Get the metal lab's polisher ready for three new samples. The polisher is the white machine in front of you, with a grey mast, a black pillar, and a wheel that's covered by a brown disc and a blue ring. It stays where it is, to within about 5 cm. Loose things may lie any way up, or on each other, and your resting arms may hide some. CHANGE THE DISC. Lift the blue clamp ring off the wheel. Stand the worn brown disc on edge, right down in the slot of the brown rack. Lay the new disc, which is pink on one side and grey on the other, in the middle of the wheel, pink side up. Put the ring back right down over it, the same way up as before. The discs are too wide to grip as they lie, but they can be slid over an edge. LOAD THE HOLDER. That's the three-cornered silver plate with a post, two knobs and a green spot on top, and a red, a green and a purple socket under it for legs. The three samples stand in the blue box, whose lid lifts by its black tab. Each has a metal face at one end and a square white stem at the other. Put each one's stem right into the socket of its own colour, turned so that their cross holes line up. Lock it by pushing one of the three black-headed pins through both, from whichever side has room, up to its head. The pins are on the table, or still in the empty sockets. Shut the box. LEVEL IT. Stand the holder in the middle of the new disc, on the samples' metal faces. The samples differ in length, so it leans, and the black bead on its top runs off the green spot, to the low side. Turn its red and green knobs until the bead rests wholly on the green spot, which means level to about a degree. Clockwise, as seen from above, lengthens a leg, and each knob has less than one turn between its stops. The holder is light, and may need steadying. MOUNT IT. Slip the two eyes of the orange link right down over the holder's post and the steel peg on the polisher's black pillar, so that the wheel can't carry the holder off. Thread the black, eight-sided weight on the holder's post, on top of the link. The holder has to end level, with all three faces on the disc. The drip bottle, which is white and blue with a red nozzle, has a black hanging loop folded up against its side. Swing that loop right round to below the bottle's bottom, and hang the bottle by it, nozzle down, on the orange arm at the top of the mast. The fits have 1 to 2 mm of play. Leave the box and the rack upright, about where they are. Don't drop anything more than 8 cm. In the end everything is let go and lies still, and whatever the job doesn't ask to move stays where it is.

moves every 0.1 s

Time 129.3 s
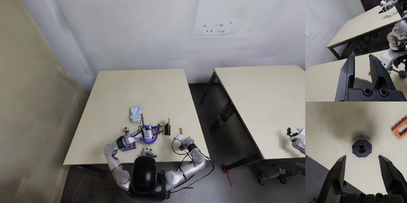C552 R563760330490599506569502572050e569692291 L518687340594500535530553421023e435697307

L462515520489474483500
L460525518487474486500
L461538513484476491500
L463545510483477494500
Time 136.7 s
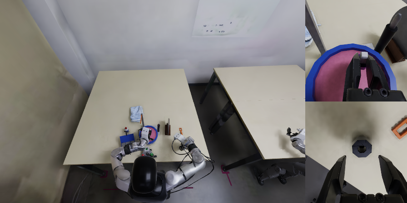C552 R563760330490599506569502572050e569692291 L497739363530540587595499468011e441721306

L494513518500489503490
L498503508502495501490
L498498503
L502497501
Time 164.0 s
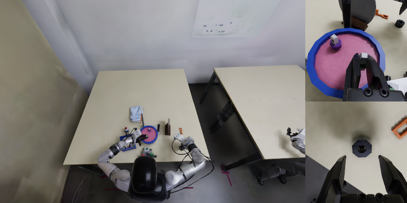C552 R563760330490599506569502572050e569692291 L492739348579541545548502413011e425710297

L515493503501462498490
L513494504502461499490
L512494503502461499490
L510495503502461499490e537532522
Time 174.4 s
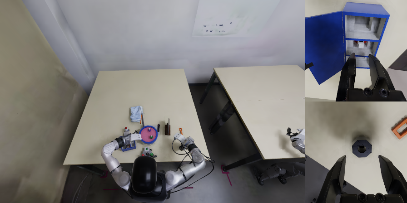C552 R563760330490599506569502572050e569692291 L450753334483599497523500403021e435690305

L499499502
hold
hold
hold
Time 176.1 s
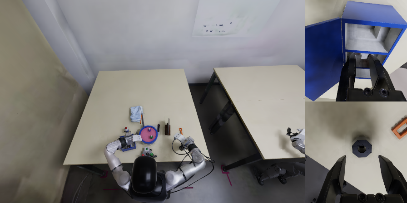C552 R563760330490599506569502572050e569692291 L449760335477597495525501403021e438695308

L502502499
L502502498
L501502498
L502502498
L501502498
L501502498
L501502498
L501502497
L501502497
L501501498
hold
hold
L501501498
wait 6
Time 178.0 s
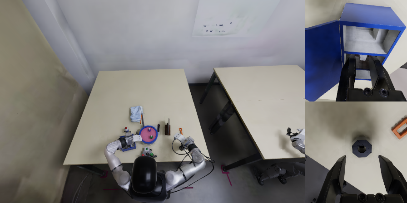C552 R563760330490599506569502572050e569692291 L449761334478597495525500403021e438695308

hold
L500500500499500500478
L500500500499500500478
L500500500500500500489
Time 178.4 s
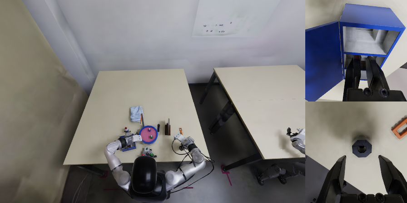C552 R563760330490599506569502572050e569692291 L449761334478597495525500403011e438695308

L499500501500500500490
L499500500500500500490
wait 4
L500499500
L500498500
L500490500
L500482501
L500471501
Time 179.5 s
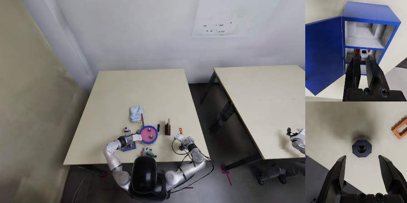C552 R563760330490599506569502572050e569692291 L449757334478597495525500403011e438692307

L501465500
L514459498496504499490
L527456497492508498490
L537455500492513498490
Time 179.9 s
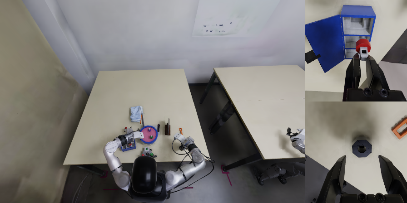C552 R563760330490599506569502572050e569692291 L456742334480598490518494402011e442683307

L541455503494514498490
L542460511498517499490
L544465518501519499490
L541478528505520499490
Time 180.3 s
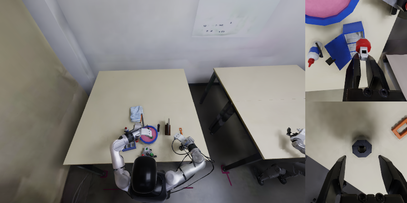C552 R563760330490599506569502572050e569692291 L471730337479597491496490401011e454678308

L538487535508520499490
L528506540508518499490e534514509
L521521543507516499490e532525511
L509529532504508498490
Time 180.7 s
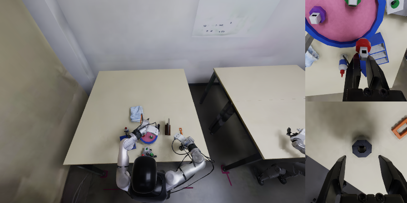C552 R563760330490599506569502572050e569692291 L482734349479598501474495404011e465683312

L501529522503503498490
L497515512503499499490
L498505507
L498498505
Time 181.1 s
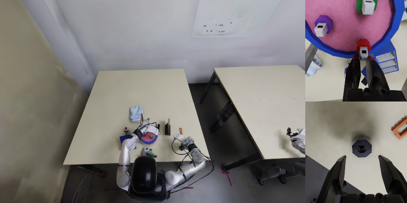C552 R563760330490599506569502572050e569692291 L482740352481598502472497404011e467689313

L497498504
L497498503
L497498503
L497498503
L497497503
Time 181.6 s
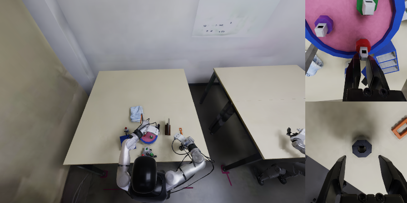C552 R563760330490599506569502572050e569692291 L482741352481598502472497404011e467689313

L497497503
L497498503
L497497503
L497497503
L497497503
L497497504
L497497504
L497497504
L498498503
L498498503
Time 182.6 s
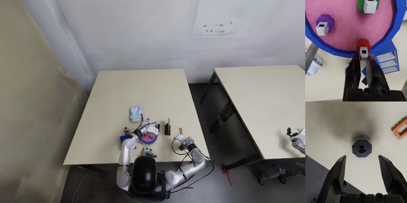C552 R563760330490599506569502572050e569692291 L482740352481598503473497404011e467689313

L498498502
L498498502
L498498502
L498498502
L498498502
L498498502
L498498502
L498501502
L498503502502500501490
L498505502
L498507501502501501490
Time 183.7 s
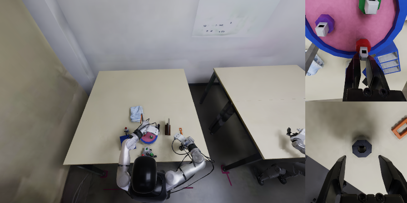C552 R563760330490599506569502572050e569692291 L482742353481598504472499404011e467689314

L498506501
L498505501
L498504501
L498503501
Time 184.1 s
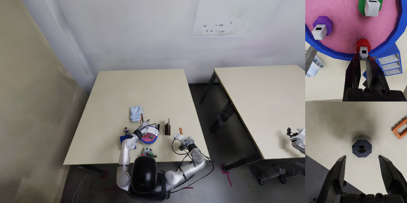C552 R563760330490599506569502572050e569692291 L482743353480598505472499404011e466689314

L499502501
L499501501
hold
hold
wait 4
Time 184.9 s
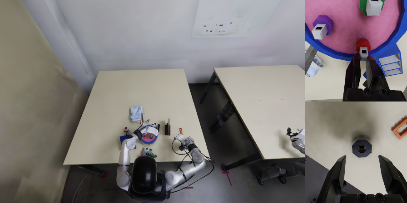C552 R563760330490599506569502572050e569692291 L482744353480598505472500404011e466690314

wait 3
L500500500500500500514
L500500500500500500512
L500500500500500500509
hold
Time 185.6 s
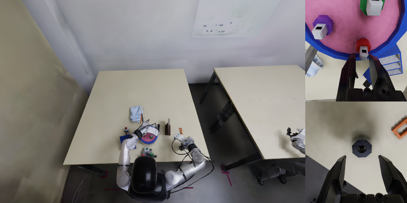C552 R563760330490599506569502572050e569692291 L482744353480598505472500404021e466689314

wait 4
L500495500
L500491500
L507479502505503500500
L514468505510506501500
L521461512519509498500
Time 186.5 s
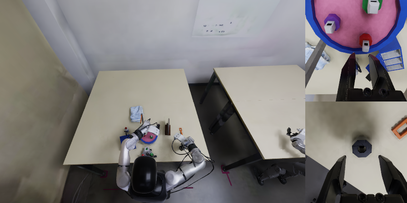C552 R563760330490599506569502572050e569692291 L484736354480597514468507406021e466685312

L525460519526511496500
L523458525531509492500
L519456528533507489500
L507451532532503483500
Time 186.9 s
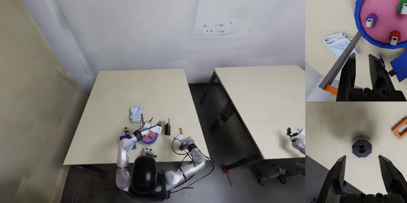C552 R563760330490599506569502572050e569692291 L491722364492587549462542418021e463678309

L499448534531501479500
L486446534529497475500
L480446532528495473500
L469451529524492472500
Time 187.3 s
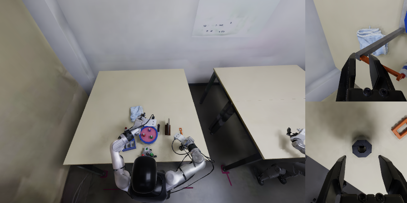C552 R563760330490599506569502572050e569692291 L483705376509565576484576437021e451676307

L464457526521491471500
L456462522519490470500
L451465519517489470500
L445472514515488472500
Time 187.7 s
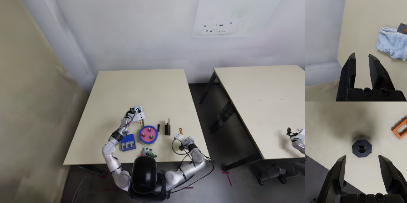C552 R563760330490599506569502572050e569692291 L464694384513543589519587455021e439681304

L443477510514488473500
L440485505512488474500
L441489502511489475500
L442497498510490476500e478521486
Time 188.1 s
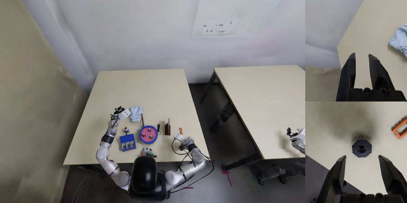C552 R563760330490599506569502572050e569692291 L440693386506529596550582472021e430687299

L442501495509490477500e480521486
L445506490507492478500
L449508487507494478500
L457521483503497479500
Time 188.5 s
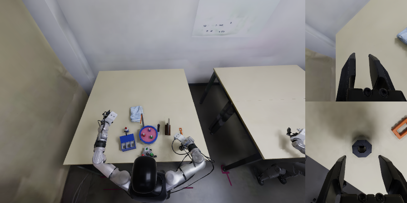C552 R563760330490599506569502572050e569692291 L418701382499525597571569483021e423694293

L465528481501500479500
L480536479498506480500
L490540478496509481500
L505543477494514481500
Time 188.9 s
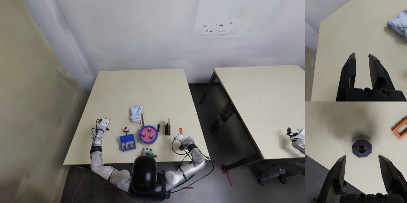C552 R563760330490599506569502572050e569692291 L410719374510533594582550473021e420700289

L514544476493516482500
L523544474493518482500
L530544472492519482500
L533542470492519482500
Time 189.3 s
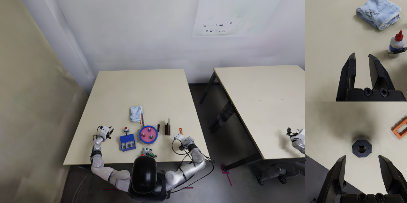C552 R563760330490599506569502572050e569692291 L418739363537541584582528450021e419707287

L534539468492519482500
L530532470494516484500
L526526474495514485500
L518515482498509489500
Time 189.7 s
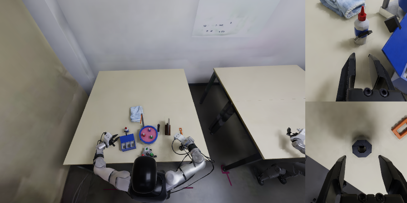C552 R563760330490599506569502572050e569692291 L429752353559540570574507433021e420715286

L511509487499506492500
L504502493500503495500
L503500496500501496500
L501499497500501497500
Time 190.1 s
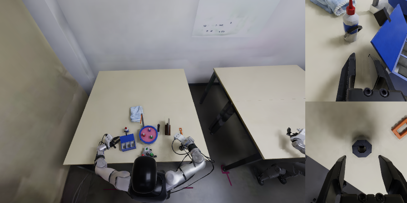C552 R563760330490599506569502572050e569692291 L432755350564539566571503430021e421717286

L503501495500501497500
L502500497500501497500
L501498498
L500496500
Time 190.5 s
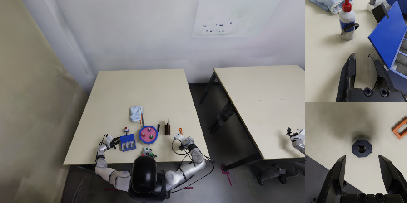C552 R563760330490599506569502572050e569692291 L433756349566539565570501428021e421718286

L499496500
L499496500
L499496500
L499496501
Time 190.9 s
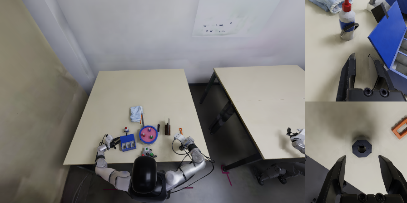C552 R563760330490599506569502572050e569692291 L433756349566539564570501428021e421718286

L499496501
L499496501
L499496501
L499496501
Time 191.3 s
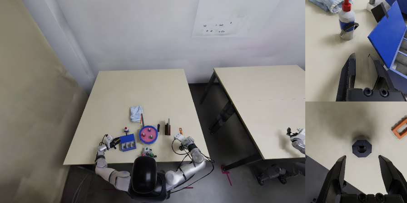C552 R563760330490599506569502572050e569692291 L433756349566539564570501428021e421718286

L499495501
L499496500
L500498499
hold
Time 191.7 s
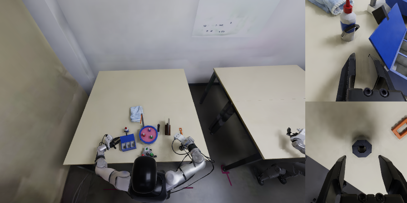C552 R563760330490599506569502572050e569692291 L432755349566538565570501429021e421718286

L499498500
L499498500
L499498500
hold
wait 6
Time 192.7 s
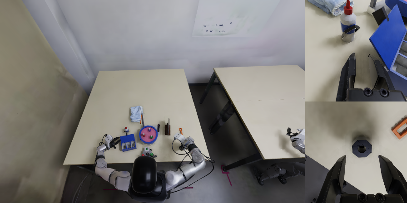C552 R563760330490599506569502572050e569692291 L432755349566537565570500429021e421718286

L505503505500501499478
L511506511500502497478
L514509516500500498490
L513509517
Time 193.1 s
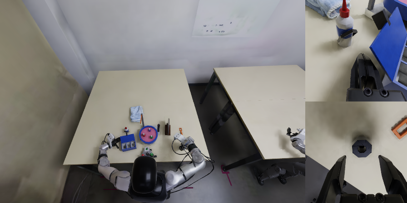C552 R563760330490599506569502572050e569692291 L437757353569534564569498427000e424721289

L509501510
L507495504
L505483497
L507476494
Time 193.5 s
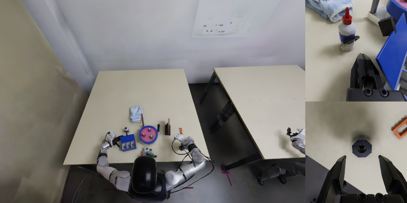C552 R563760330490599506569502572050e569692291 L437753354566535566571499429000e422717288

L509473488498502501500
L512476483497502502500
L514482476496503503500
L515487473496503503500
